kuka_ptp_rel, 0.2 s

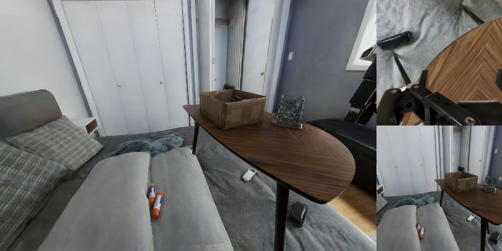R joints -1 -31 -25 -152 4 120 -31, 343 -106 77, 3 27 -96, -12 96 26, 88. Camera 130 441 257, 87 -27 -41, -31 -95 -4

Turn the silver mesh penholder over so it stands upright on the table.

PTP_REL {A1 1.05, A2 11.22, A3 -6.77, A4 9.65, A5 11.51, A6 -9.53, A7 0.95}
